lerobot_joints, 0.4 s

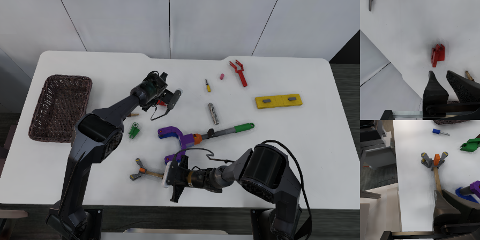R joints 59 118 -32 -14 -36 -2, 153 42 24, 17 68 -71, 97 -25 -1, 9. L joints -31 133 -102 22 47 75, 479 91 74, 39 7 -92, -82 49 -30, 35. Camera -9 15 903, 41 -3 -91, -1 -100 3
{"right_j1.pos": 59.5, "right_j2.pos": 117.8, "right_j3.pos": -31.8, "right_j4.pos": -14.4, "right_j5.pos": -35.7, "right_j6.pos": -1.8, "right_grip.pos": 10, "left_j1.pos": -30.7, "left_j2.pos": 133.1, "left_j3.pos": -102.0, "left_j4.pos": 21.7, "left_j5.pos": 47.3, "left_j6.pos": 75.5, "left_grip.pos": 35}

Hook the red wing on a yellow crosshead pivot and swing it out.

{"right_j1.pos": 59.5, "right_j2.pos": 117.8, "right_j3.pos": -31.8, "right_j4.pos": -14.4, "right_j5.pos": -35.7, "right_j6.pos": -1.8, "right_grip.pos": 0, "left_j1.pos": -30.3, "left_j2.pos": 134.5, "left_j3.pos": -102.4, "left_j4.pos": 21.8, "left_j5.pos": 45.9, "left_j6.pos": 75.4, "left_grip.pos": 35}
